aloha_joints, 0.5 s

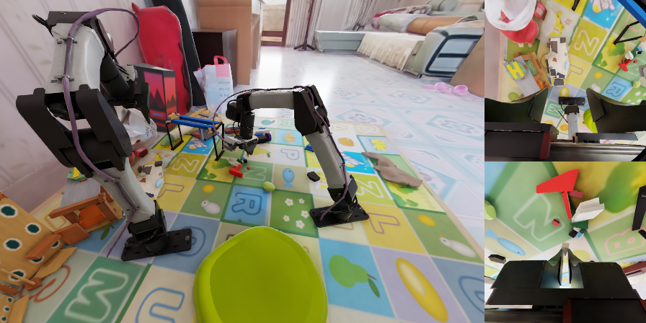R joints 39 130 115 -77 -8 -87, 344 -50 67, -11 9 -99, 81 59 -4, 9. L joints 11 85 110 -88 4 9, 270 356 300, 45 2 -89, 3 -100 -1, 87. Camera -300 100 550, 76 -14 -63, -17 -98 0
[0.199, 1.488, 1.919, -1.537, 0.073, 0.153, 1.00, 0.677, 2.265, 2.005, -1.344, -0.137, -1.524, 0.10]

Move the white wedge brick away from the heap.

[0.199, 1.488, 1.919, -1.537, 0.073, 0.153, 1.00, 0.385, 2.019, 1.638, -1.214, -0.063, -1.730, 0.04]
